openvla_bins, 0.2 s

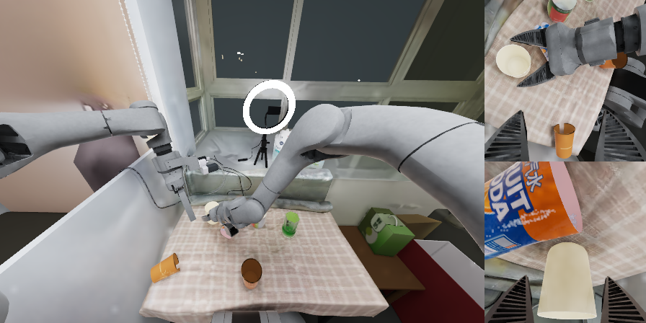R -152 270 736, -44 31 85, -80 30 -52, 112. L -207 191 552, 25 92 30, 47 16 -87, 119. Base. Camera 668, 2 -86 -50

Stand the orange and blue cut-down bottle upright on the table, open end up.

128 129 128 128 128 128 242 128 128 128 128 128 128 252 128 128 128
